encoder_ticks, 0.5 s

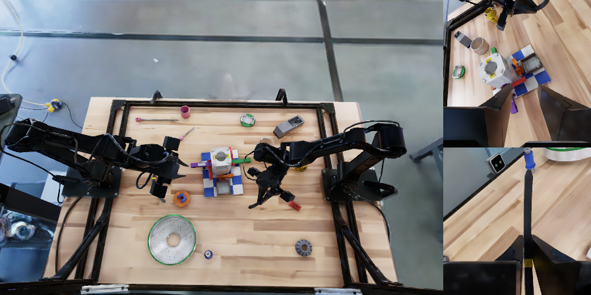R joints -7 89 39 -11 -47 -33, -87 -138 88, -68 41 -60, 67 69 -28, 7. L joints -8 65 51 -31 -12 19, -17 128 207, 9 -71 -70, -90 24 -37, 27. Camera -314 6 1024, 42 0 -91, 1 -100 1
1971,3061,2486,1927,1513,1675,7,1958,2792,2631,1700,1915,2268,27

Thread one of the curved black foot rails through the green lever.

1967,3059,2531,1881,1518,1759,0,1923,2854,2655,1763,1873,2326,28
